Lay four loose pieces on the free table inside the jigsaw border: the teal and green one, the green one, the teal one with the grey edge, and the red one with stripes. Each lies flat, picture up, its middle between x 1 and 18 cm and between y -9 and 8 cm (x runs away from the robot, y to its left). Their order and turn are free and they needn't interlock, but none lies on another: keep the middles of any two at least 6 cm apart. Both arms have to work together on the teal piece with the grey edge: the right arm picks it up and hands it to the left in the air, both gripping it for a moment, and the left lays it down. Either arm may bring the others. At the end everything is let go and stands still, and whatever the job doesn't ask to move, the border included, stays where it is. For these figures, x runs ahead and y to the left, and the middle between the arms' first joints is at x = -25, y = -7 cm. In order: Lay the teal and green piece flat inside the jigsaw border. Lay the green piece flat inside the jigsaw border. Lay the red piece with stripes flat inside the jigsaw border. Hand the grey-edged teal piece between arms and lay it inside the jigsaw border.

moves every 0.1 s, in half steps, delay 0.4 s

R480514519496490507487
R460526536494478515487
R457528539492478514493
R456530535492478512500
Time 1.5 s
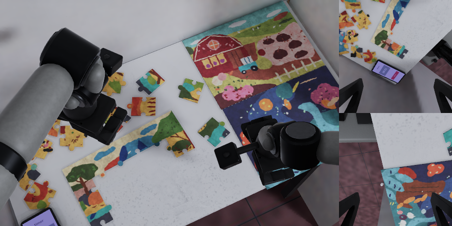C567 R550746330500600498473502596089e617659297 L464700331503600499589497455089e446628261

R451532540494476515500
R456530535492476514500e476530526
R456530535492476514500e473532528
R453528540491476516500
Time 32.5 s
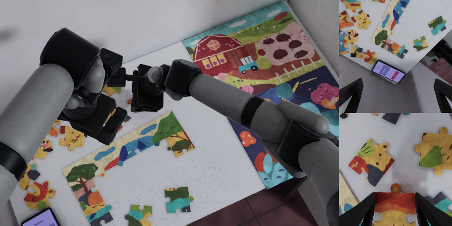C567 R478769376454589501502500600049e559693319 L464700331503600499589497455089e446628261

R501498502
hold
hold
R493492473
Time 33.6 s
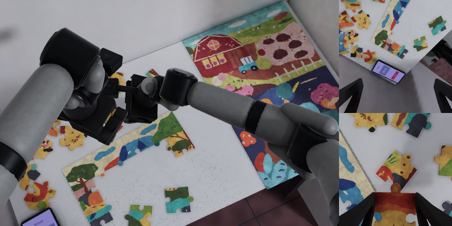C567 R474764364453588501502500600049e565695318 L464700331503600499589497455089e446628261

R487508431
R487514430
R485516429
R484514428500502500500
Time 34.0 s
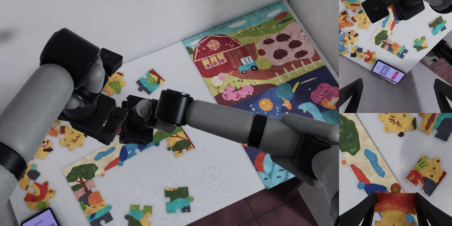C567 R471763350453588502504500600049e568700316 L464700331503600499589497455089e446628261

R483520437
R482522449
R487522461499502502500
R490516470
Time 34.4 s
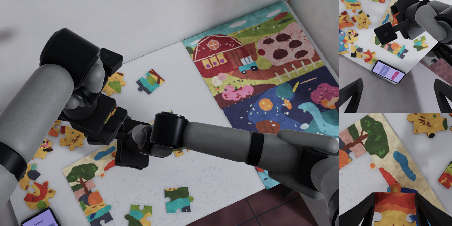C567 R470766337454589503505500600049e568706312 L464700331503600499589497455089e446628261

R489512474
R491510481
R492506485
R493506494
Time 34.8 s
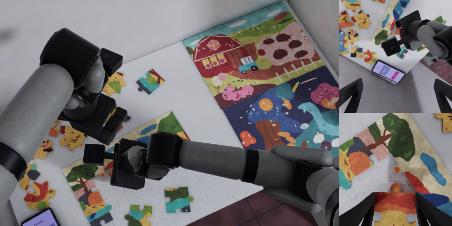C567 R468770328453588502506501600049e567712308 L464700331503600499589497455089e446628261

R494508498
R496510501
R496514499
R494514498
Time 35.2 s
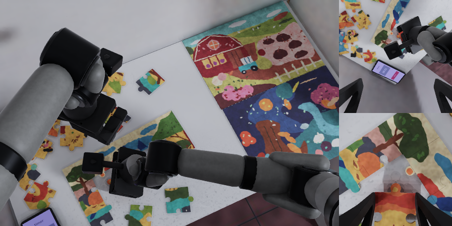C567 R467772325453588501506502600049e567714307 L464700331503600499589497455089e446628261

R494508500
R494502500502500501514
R493502502502500501514
R494502500502500501509
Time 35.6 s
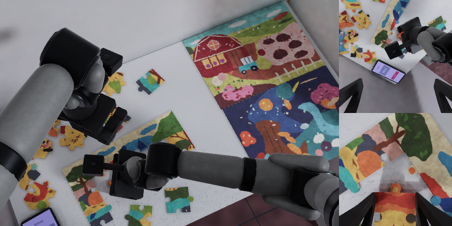C567 R468774325454589501506501600049e567714306 L464700331503600499589497455089e446628261

R496500501
R493500502
R496500501
hold
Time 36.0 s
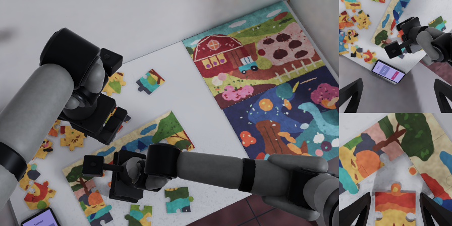C567 R467774325454589501506502600062e566714306 L464700331503600499589497455089e446628261

hold
hold
hold
R500486500
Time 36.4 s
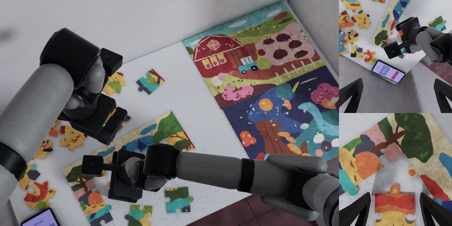C567 R467774325454589502506501600062e566714306 L464700331503600499589497455089e446628261

R500472500
R509464526503510505515
R522464554504520507515
R532470570504524507508
R527492535499514502500
R525496536499514504500
R527494552500520506500
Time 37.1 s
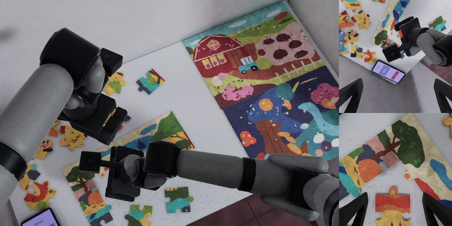C567 R466767331450586508512497599075e567715306 L464700331503600499589497455089e446628261

R534490570502524507500
R522494540500514506500
R519496541500514506500
R523498555502520509500
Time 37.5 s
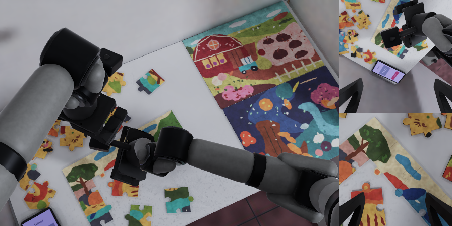C567 R471765341449584516525497597076e570716305 L464700331503600499589497455089e446628261

R529494573503524509500
R521502542501514504500
R521506542500514506500
R525502557502518509500
